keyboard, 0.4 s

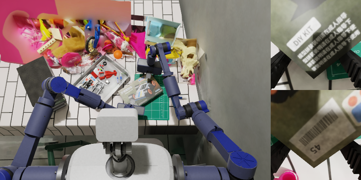R 89 1289 496, -1 100 -9, -99 0 17, 56. L -15 1287 272, 4 98 20, 99 0 -16, 55. Camera 1317, 0 96 29, 100 0 0

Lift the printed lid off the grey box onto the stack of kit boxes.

R> d2 w4 i1 x15 L> f1 s2 x15
